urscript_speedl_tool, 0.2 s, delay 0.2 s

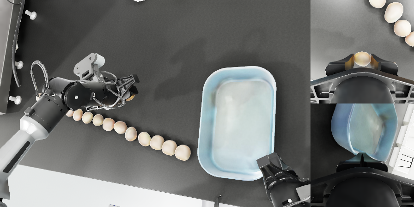R -105 623 46, -30 59 75, -24 -81 53, 0. L -452 609 233, 0 97 25, -95 7 -29, 36. Camera 693, -50 83 26, 86 52 0

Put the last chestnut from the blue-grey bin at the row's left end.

speedl(in_tool([0.000, 0.000, 0.000, 0.00, 0.00, 0.00]), a=5) # right
rq_move(255) # right
speedl(in_tool([-0.084, 0.108, 0.023, -0.18, -0.09, -0.69]), a=5) # left
rq_move(204) # left
